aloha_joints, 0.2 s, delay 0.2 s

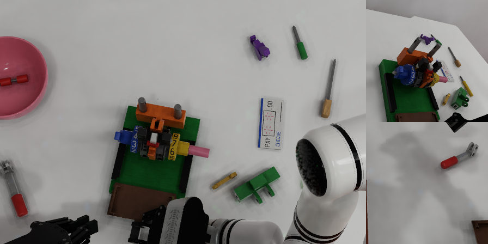R joints 87 115 -42 87 -43 -50 -23, 233 71 42, 20 68 -70, 96 -28 0, 22. L joints -56 -67 49 -104 95 67 -22, 233 134 172, 36 -77 -53, -48 -64 60, 15. Camera 102 9 1035, 30 -3 -95, -9 -100 0
[-0.980, -1.178, 0.850, -1.817, 1.666, 1.170, -0.382, 0.25, 1.513, 2.015, -0.732, 1.518, -0.758, -0.876, -0.399, 0.35]

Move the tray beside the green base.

[-0.980, -1.178, 0.850, -1.817, 1.666, 1.170, -0.382, 0.23, 1.480, 1.977, -0.714, 1.494, -0.805, -0.832, -0.390, 0.00]
